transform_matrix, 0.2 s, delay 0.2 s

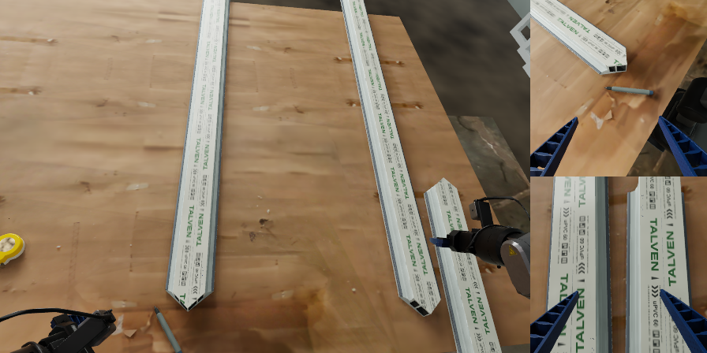R 471 -484 91, 46 -5 -89, -11 -99 0, 100. L 270 370 152, 41 -53 -74, -79 -61 0, 100. Camera 145 203 941, 53 -18 -83, -9 -98 15
right matrix: 0.881 -0.111 0.460 0.471 -0.100 -0.994 -0.050 -0.484 0.462 -0.002 -0.887 0.091; gripper: 0.100
left matrix: 0.454 -0.790 0.412 0.270 -0.588 -0.613 -0.529 0.370 0.670 -0.002 -0.742 0.152; gripper: 0.100

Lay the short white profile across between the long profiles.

right matrix: 0.928 -0.155 0.339 0.414 -0.144 -0.988 -0.055 -0.544 0.343 0.002 -0.939 0.079; gripper: 0.101
left matrix: 0.453 -0.791 0.412 0.270 -0.588 -0.612 -0.529 0.370 0.670 -0.002 -0.742 0.152; gripper: 0.101
